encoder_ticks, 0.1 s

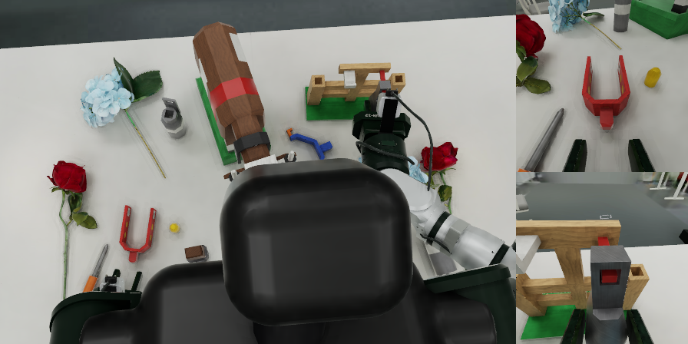R joints -20 -44 44 -99 44 52 5, 413 -262 135, 89 -15 -43, -14 -99 4, 37. L joints 21 44 -41 -81 -127 44 -70, 105 305 42, 85 -16 -50, -19 -98 0, 36. Camera 60 26 1192, 22 -2 -98, -8 -100 0
1818,1550,2545,920,2544,2643,2110,37,2285,2551,1579,1121,600,2551,1246,36

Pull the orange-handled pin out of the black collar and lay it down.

1813,1552,2544,926,2540,2640,2109,0,2285,2551,1579,1121,600,2551,1246,37
